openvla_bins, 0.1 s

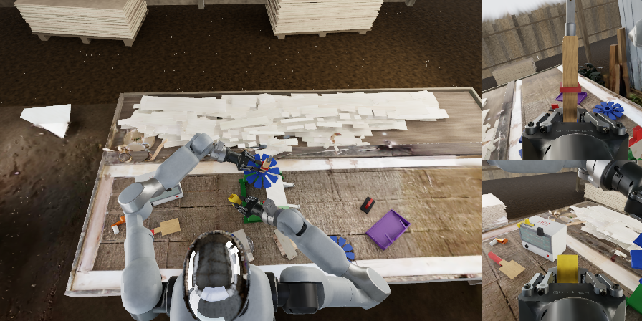R -26 176 1219, -71 -19 68, 60 -67 44, 32. L 104 35 1222, 93 33 14, -28 91 -30, 22. Camera 1412, 2 -55 -84

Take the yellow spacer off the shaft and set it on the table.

125 134 138 120 135 128 0 128 128 128 128 128 128 0
